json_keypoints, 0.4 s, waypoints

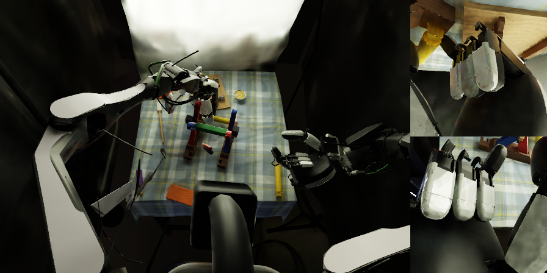R 328 -167 147, 75 64 -15, 54 -48 69, 31, tips 44 101 68, 46 44 73, 24 75 6, 38 73 -9, 50 73 -26. L 488 14 23, -48 -66 -58, 87 -23 -44, 29, tips 38 -100 72, 39 -44 74, 23 -73 11, 38 -73 -4, 48 -73 -18. Camera -12 25 755, 50 1 -86, 3 -100 1
{"right": {"points": [237.2, -243.8, 164.3, 313.9, -154.8, 129.0, 341.5, -179.2, 164.1], "thumb": [44.4, 100.9, 67.8], "index": [46.0, 43.6, 73.2], "middle": [23.9, 75.5, 5.6], "ring": [38.2, 72.9, -8.8], "little": [49.7, 72.7, -26.0]}, "left": {"points": [545.2, 92.9, 93.4, 509.2, 8.3, 12.5, 467.1, 19.6, 34.0], "thumb": [37.9, -99.6, 72.2], "index": [38.8, -44.3, 74.4], "middle": [22.9, -72.7, 11.3], "ring": [38.2, -72.6, -3.5], "little": [47.6, -73.1, -18.3]}}

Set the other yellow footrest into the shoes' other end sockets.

{"right": {"points": [213.8, -220.2, 183.0, 292.0, -152.4, 116.0, 326.5, -188.8, 144.0], "index": [46.0, 43.8, 73.2]}, "left": {"points": [545.2, 93.0, 93.4, 512.0, 7.7, 11.1, 464.4, 20.4, 35.4], "thumb": [37.9, -98.9, 72.0], "index": [38.9, -44.8, 74.2], "middle": [23.0, -72.7, 11.3]}}
